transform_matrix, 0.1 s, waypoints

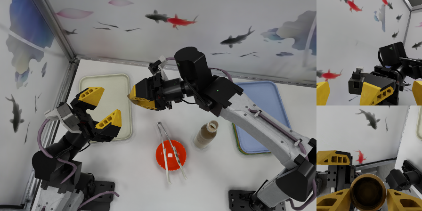R 240 128 316, -15 93 -33, 1 -33 -94, 35. L 196 193 377, 65 -62 45, -75 -62 23, 85. Camera -24 60 874, 40 1 -91, 6 -100 2
right matrix: 0.989 0.013 -0.146 0.240 0.142 -0.333 0.932 0.128 -0.036 -0.943 -0.332 0.316; gripper: 0.035
left matrix: -0.134 -0.752 0.646 0.196 0.490 -0.617 -0.616 0.193 0.861 0.234 0.451 0.377; gripper: 0.085

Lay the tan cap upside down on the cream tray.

right matrix: 0.950 0.301 -0.081 0.248 0.229 -0.496 0.838 0.153 0.212 -0.814 -0.540 0.246; gripper: 0.000
left matrix: -0.130 -0.791 0.598 0.181 0.479 -0.578 -0.661 0.190 0.868 0.200 0.454 0.394
